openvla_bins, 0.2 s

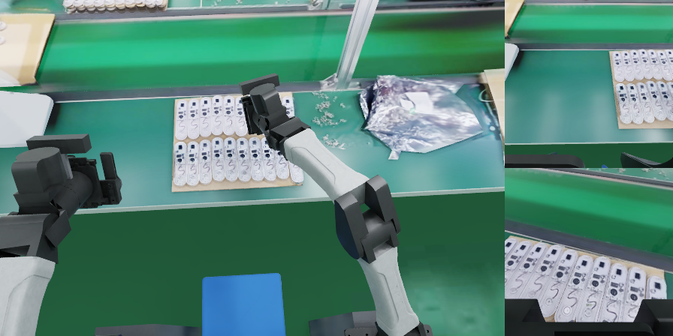R 12 -132 978, -27 -43 86, 94 -30 14, 32. L -314 36 730, -2 -40 92, 100 -4 0, 73. Camera 916, -1 -42 -91

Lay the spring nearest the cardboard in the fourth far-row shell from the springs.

done
